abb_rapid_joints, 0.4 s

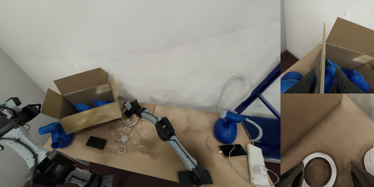R joints 37 162 137 -13 -17 -13, 532 154 20, 43 69 -58, 85 -52 0, 71. L joints 59 92 105 -43 44 -3, 322 613 404, 92 17 -36, 32 -86 40, 30. Camera -69 9 880, 69 0 -72, -4 -100 -3
T_ROB_R: MoveAbsJ [37.0,161.7,137.4,-13.2,-17.4,-12.6], vmax, fine, tool0;
T_ROB_R: g_MoveTo 71.0;
T_ROB_L: MoveAbsJ [58.5,92.2,104.8,-42.5,44.1,-3.4], vmax, fine, tool0;
T_ROB_L: g_MoveTo 29.6;

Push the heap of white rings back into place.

T_ROB_R: MoveAbsJ [32.7,157.3,128.7,-14.5,-26.1,-21.5], vmax, fine, tool0;
T_ROB_R: g_MoveTo 71.5;
T_ROB_L: g_MoveTo 30.1;
